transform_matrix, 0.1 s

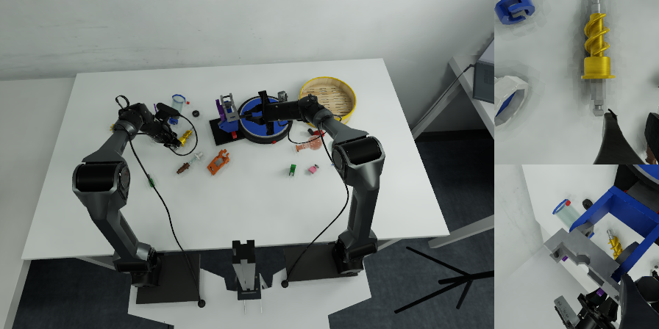R 453 -34 140, 33 80 -50, -68 -16 -71, 16. L 400 237 82, 18 -22 -96, -59 -80 8, 25. Camera -144 -4 924, 46 -1 -89, -6 -100 -1
right matrix: 0.650 -0.685 0.329 0.453 -0.577 -0.163 0.800 -0.034 -0.494 -0.710 -0.501 0.140; gripper: 0.016
left matrix: 0.787 -0.591 0.178 0.400 -0.553 -0.803 -0.222 0.237 0.274 0.076 -0.959 0.082; gripper: 0.025

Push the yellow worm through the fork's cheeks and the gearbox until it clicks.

right matrix: 0.650 -0.685 0.329 0.453 -0.577 -0.163 0.800 -0.034 -0.494 -0.711 -0.501 0.140; gripper: 0.000
left matrix: 0.796 -0.581 0.170 0.398 -0.560 -0.813 -0.159 0.244 0.231 0.031 -0.972 0.073; gripper: 0.026
